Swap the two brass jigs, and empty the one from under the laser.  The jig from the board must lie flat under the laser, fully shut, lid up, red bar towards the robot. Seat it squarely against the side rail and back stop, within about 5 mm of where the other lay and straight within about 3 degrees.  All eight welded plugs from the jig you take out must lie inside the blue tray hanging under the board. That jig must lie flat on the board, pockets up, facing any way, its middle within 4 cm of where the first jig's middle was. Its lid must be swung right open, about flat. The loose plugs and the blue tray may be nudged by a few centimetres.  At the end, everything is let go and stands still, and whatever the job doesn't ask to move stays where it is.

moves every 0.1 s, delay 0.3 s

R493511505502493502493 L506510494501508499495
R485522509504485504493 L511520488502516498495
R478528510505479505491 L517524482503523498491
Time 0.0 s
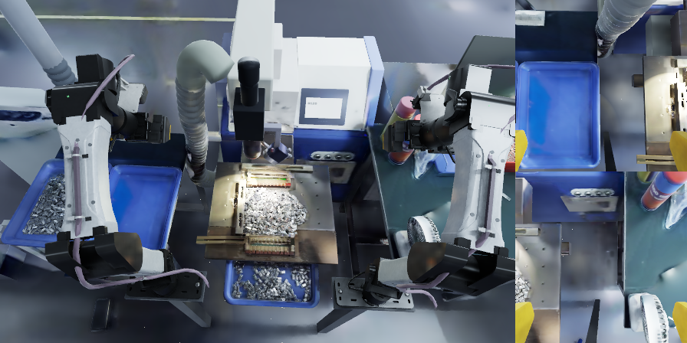C556 R596638361501588547600500496094 L434637369503587550600499494094

R473526509506475506494 L520520480506527497494
R471523510508473507490 L522518481507529497492
R470524510508472507493 L522520482507530496494
R469524510508472507490 L523520483507531496491
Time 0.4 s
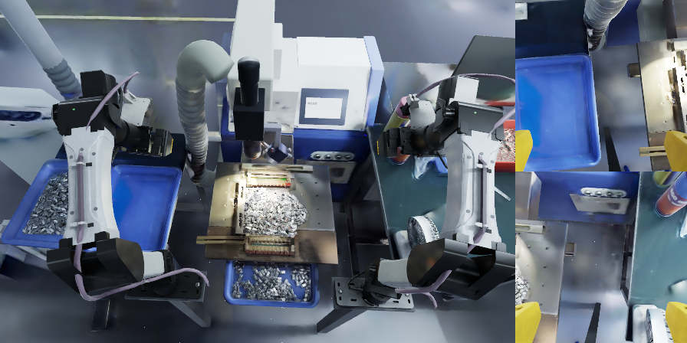C556 R593647365493587548600503508083 L436645366511588547598497482086

R469524510509472507493 L523520483508532496494
R469524511509472508491 L524520483509532496492
R468526510508471508494 L524519484510532496494
R467528511507471508490 L523519484510531496491
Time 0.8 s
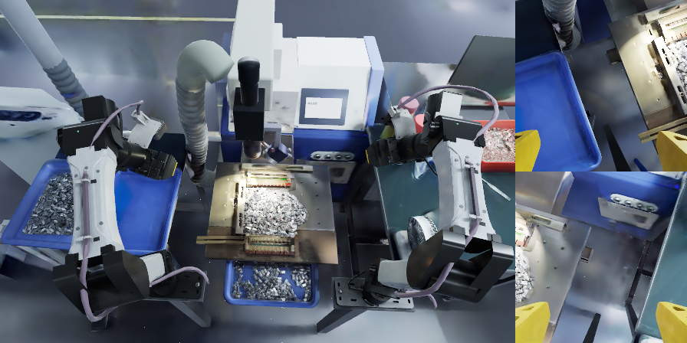C556 R587657370477584550595507532070 L441655359526587543590494457075

R467528511507471508493 L523519484510531496494
R468527511507471509490 L522519483510530495492
R468527510508471509493 L522520483510530495494
R468526510509472509491 L522520482510530495492
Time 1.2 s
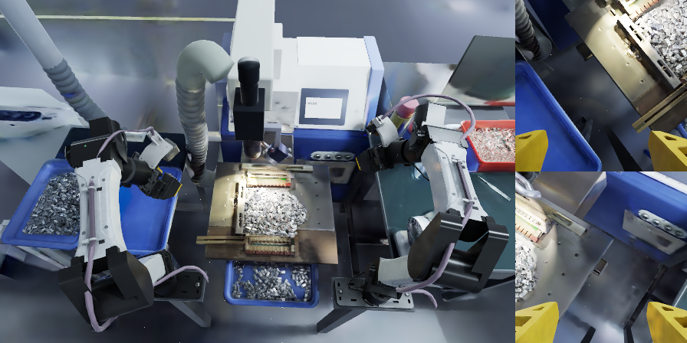C556 R580668374460579547583510555058 L447664352541584535574492433065

R468526509509472509494 L522520482510530494494
R467526509509472509490 L522520482510530494491
R467526508509472509493 L522521482509530494493
R465525508509472509491 L522522482508529494492
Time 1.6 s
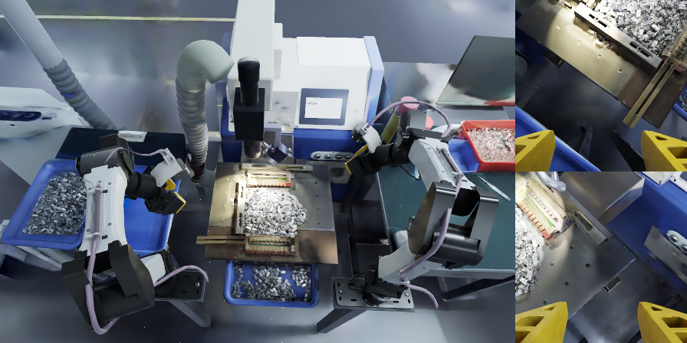C556 R573679379444574538566511575045 L452674346552582524552492415055

R464522509511472510494 L522523482508529494494
R460518511513473510500 L522523483508529493492
R458515513515473510500 L521523484508529493494
R453514511514474510500 L516513490507520494500
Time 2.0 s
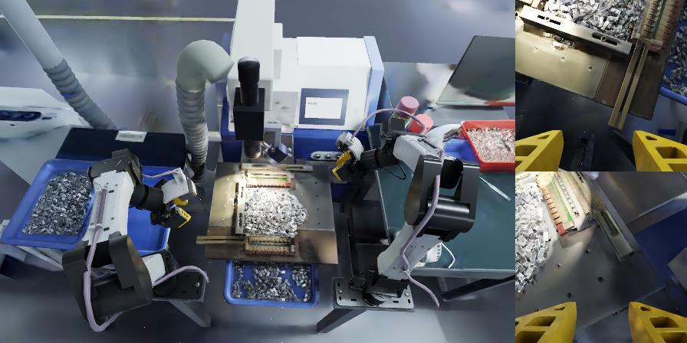C556 R564692381431569523543514589033 L457683339560579511526493404044

R450516510513474511500 L510503496506512495500
R464507508510482509500 L507497501506505496500
R479497508509490507500 L506497501504503496500
R491489509508496506500 L506497501503502496500
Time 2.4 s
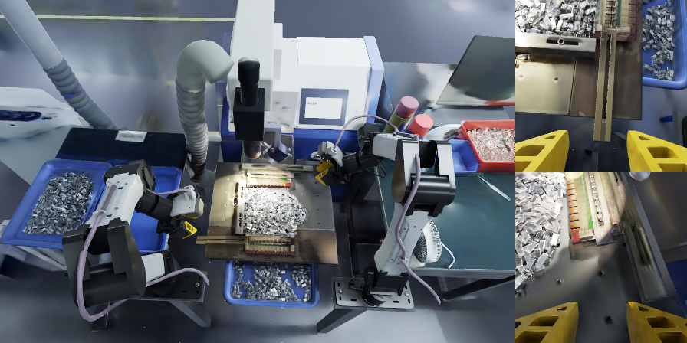C556 R551703382422563507517509598032 L462690334564577497501496400038

R494488509506498505500 L506497501503502496500
R495488508504498505500 L505497501502501496500
R496489508504499505500 L503498501501500497500
R497491507503499504500 L502499500
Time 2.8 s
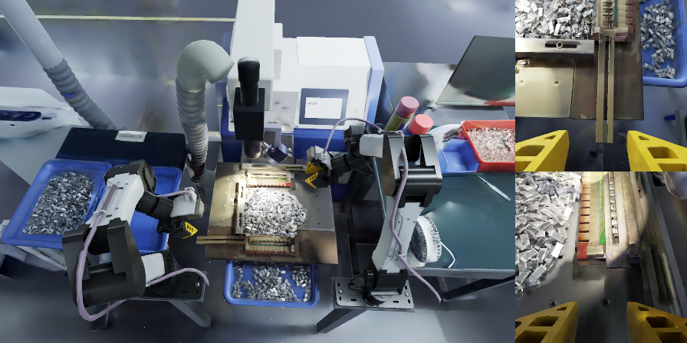C556 R544706382420560501505505600032 L462690334565576497498498400038

R498495503
R499497502
hold
R500502499
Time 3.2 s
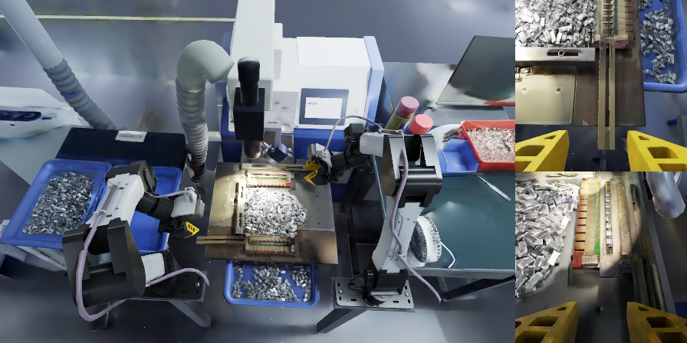C556 R544703384418557502504501600032 L464689334567574498498499400038

R500502499
R500502499
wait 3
R490509501 L487522497498500513506
R479517503 L475544493496499525506
R475520500 L474553489495499527510
R476521493494501499500 L478551488495499524507
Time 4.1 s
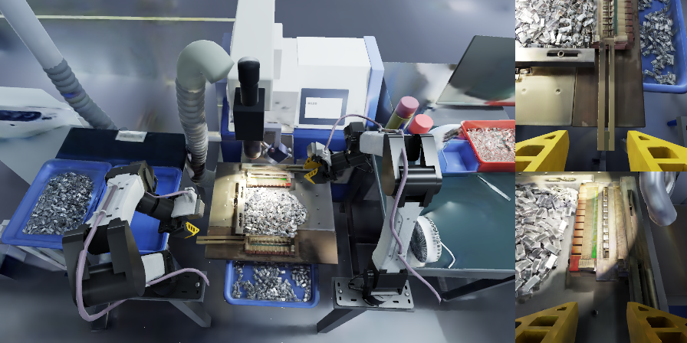C556 R543703385417556503503500600032 L463690334567575499498500400038

R484519490493502498500 L489543492497499515505
R489517491493503498500 L497538494497499507500
R495514491494503498500 L501531494496499502500
R499511491494502498500 L501526493495500501500
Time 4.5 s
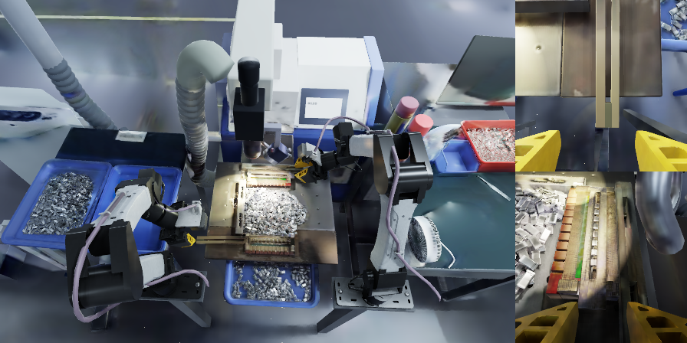C556 R536706388417555504502495600032 L458705334550587500496502400049

R500510491495502498500 L501515494496500501500
R501509492496501498500 L500508495497500501500
R501509492496501498500 L499503497498500501482
R500509492496501498500 L499502498498500501482
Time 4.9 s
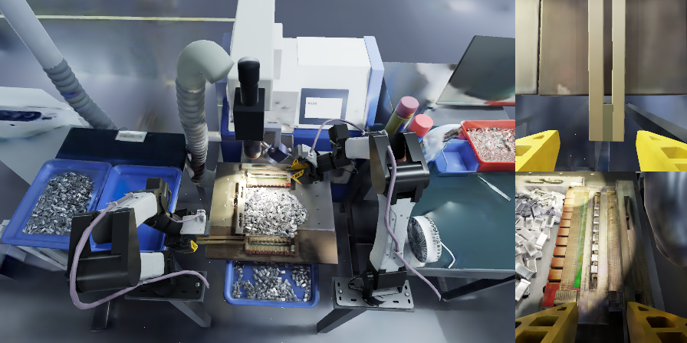C556 R533708388417555504503497600032 L459715333548588500496502400050

R500507493497501498500 L499502498498500501491
R500505496 L499502498
R500503498 L499502499
R501503498
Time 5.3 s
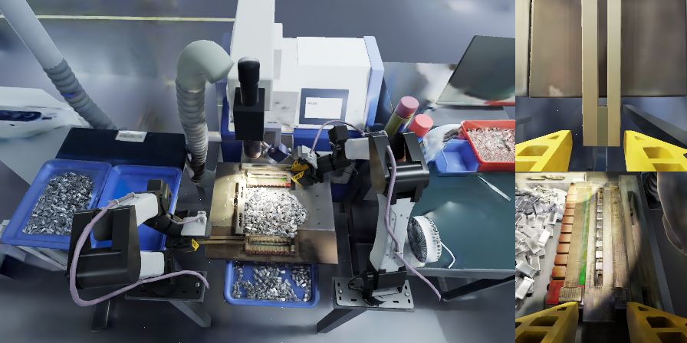C556 R534709387417556503503500600032 L459716332548588499496501400033

R501503498499500498476 L499501500499500501484
R501503498499500498476 L499500501500500501484
R501501499500500499490 L499500501500500501493
R501501500500500499490
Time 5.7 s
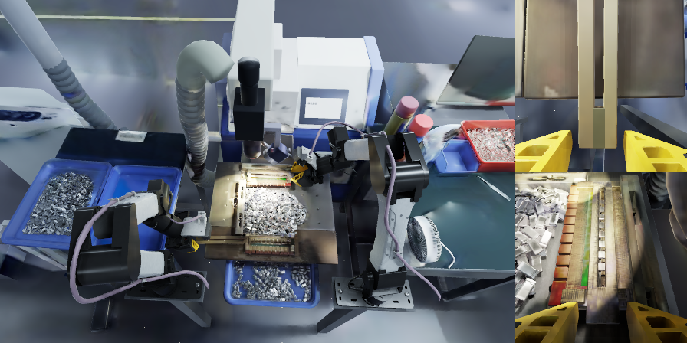C556 R533710386417556503504500600025 L459717332548588498496500400029

R501501499499500499490
hold
R508500502 L498492501
R516500504 L498483501
R524500505 L499473504
R529500508 L501467508504500500500
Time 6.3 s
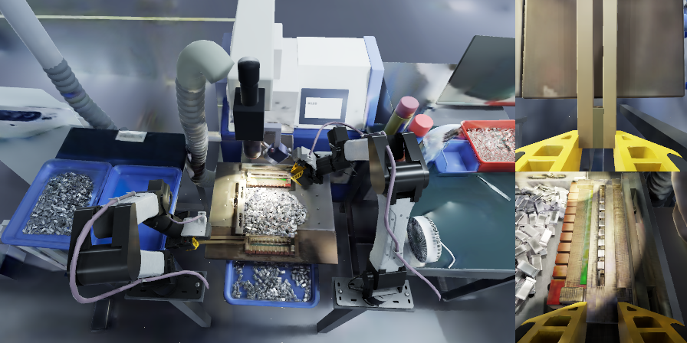C556 R533710386417556503504501600019 L459717332547588498496499400019

R534500510504502500490 L506459510505500499500
R537500512505502501490 L510453510505500499500
R539500512505503501490 L517448510506500498500
R539499513505503501490 L523446509505499497500
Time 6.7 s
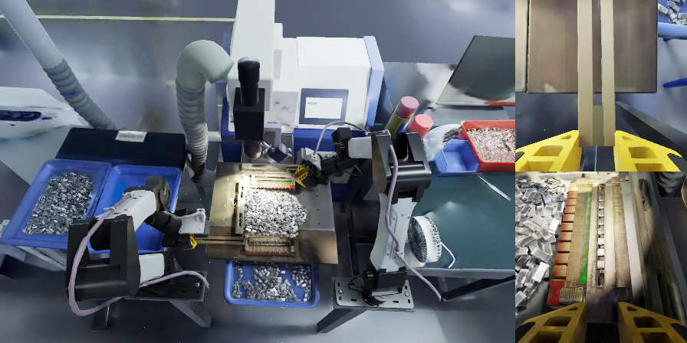C556 R538710384418557499502505600019 L458710330545589495497496400020

R538499513505502500490 L528449508504498497500
R538499513505502500490 L532453507503497496500
R536499512506502500490 L532461505502495496500
R534499511506502500490 L530466503500494496500
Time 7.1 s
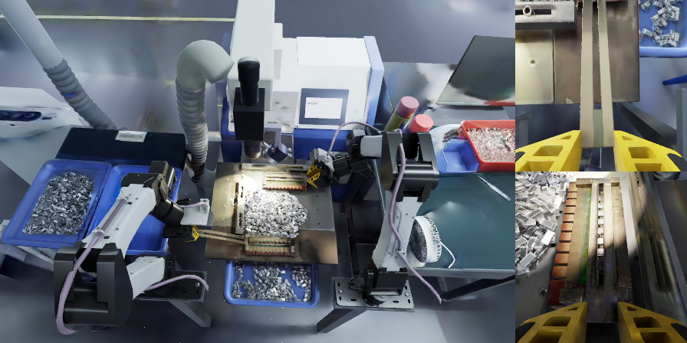C556 R548710383418557500504505600019 L463695331543590496493498400019

R531499510506501500490 L528471502499494501500
R529499509506501501490 L526474501500495506500
R522499510506501501490 L524480501499494510500
R517499511505502501490 L520484502499493512500
